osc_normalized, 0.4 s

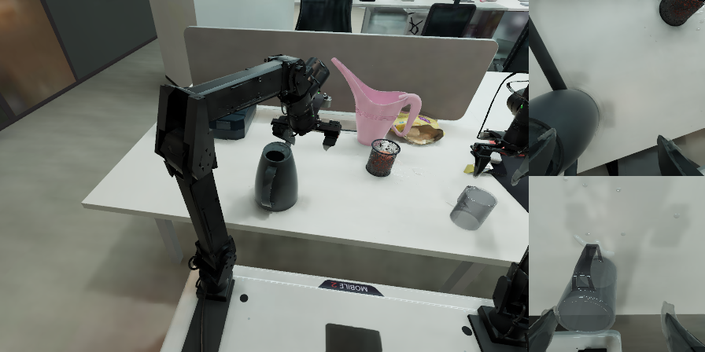R 345 -382 140, -10 0 -100, -6 -100 0, 88. L 314 118 209, 39 -23 -89, -33 -94 10, 87. Camera -307 144 622, 75 11 -65, 15 -99 0

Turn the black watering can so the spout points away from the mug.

[0.000, 0.000, 0.000, 0.000, 0.000, 0.000, -0.99, -0.142, 0.269, 0.024, 0.045, 0.142, 0.098, -1.00]
